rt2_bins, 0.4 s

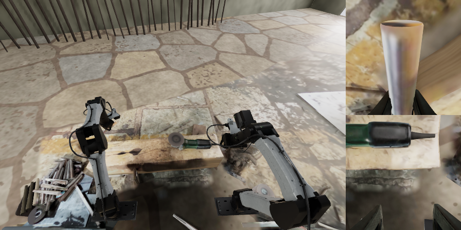R 241 -258 361, 29 16 -94, 3 -99 -16, 47. L 474 446 198, 3 6 -100, -61 -79 -7, 20. Camera -102 43 1002, 65 -4 -76, -4 -100 2

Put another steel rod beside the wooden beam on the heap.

0 128 128 128 128 128 128 131 103 165 131 120 134 182 255
